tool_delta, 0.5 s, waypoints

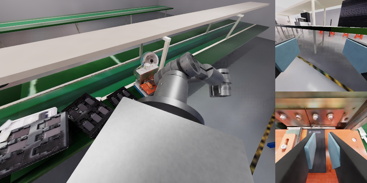R 168 646 694, -40 71 59, 83 0 56, 21. L -447 808 -306, -92 2 39, 39 -1 92, 82. Base. Head -67 50. Camera 784, 1 76 65, 100 -1 0

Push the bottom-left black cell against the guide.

R503500495499499501525 L500500500500500500500 B500500500 E501500
